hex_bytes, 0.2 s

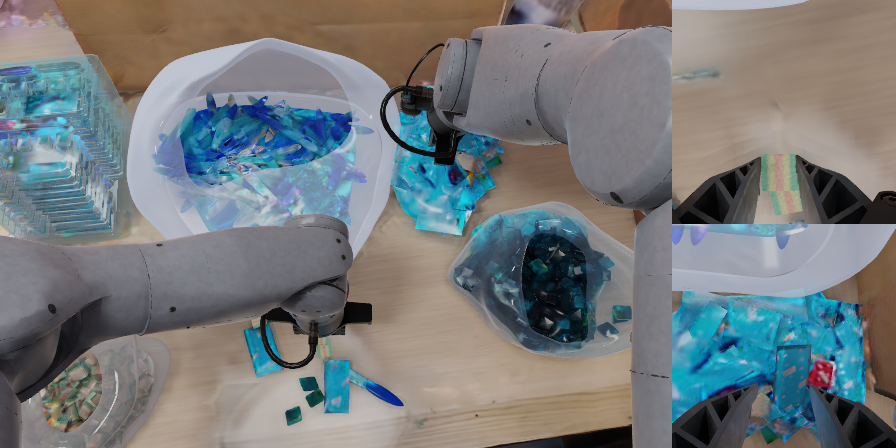R 157 700 537, 0 89 45, 16 -45 88, 30. L -22 831 251, 0 100 0, 100 0 -2, 20. Camera 843, 0 88 47, 100 0 0

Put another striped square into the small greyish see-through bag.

800800800800800800A5B7E27CF5F08047F57FDD6D
